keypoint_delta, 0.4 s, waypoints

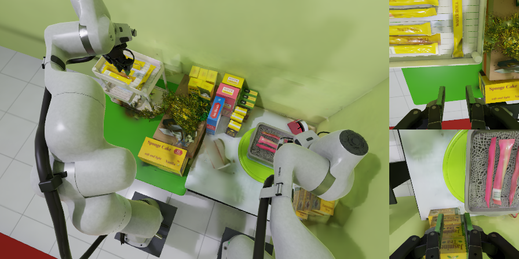R 378 809 145, 0 100 0, 39 0 92, 35. L -305 741 554, 1 100 0, 91 -1 -42, 36. Camera 1134, 0 93 36, 100 0 0

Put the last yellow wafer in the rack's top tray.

R500500500502500504498500496 L500499493494501504503500500
